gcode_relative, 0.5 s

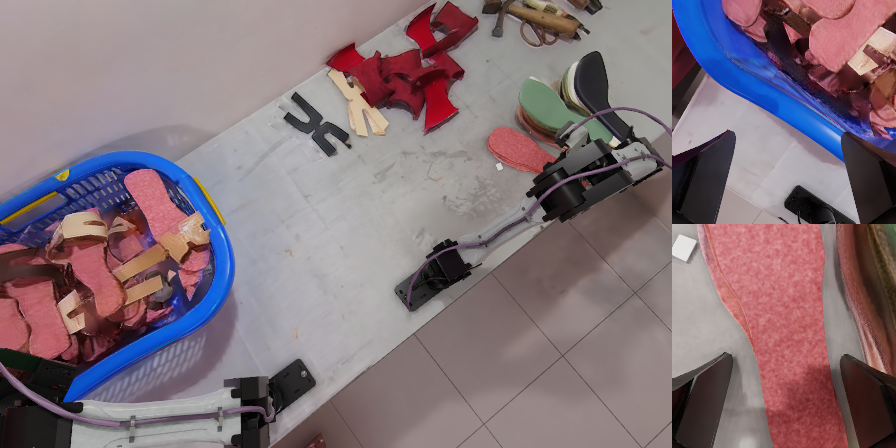R 44 -631 24, 76 3 -65, 13 -98 11, 87. L 191 473 330, 56 38 -74, 57 -82 0, 87. Camera -39 85 1074, 25 -18 -95, -58 -81 0

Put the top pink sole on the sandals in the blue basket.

T1 G91 G1 X-0.8 Y2.1 Z0.8 A0.8 B-0.3 C-0.7 S51.6
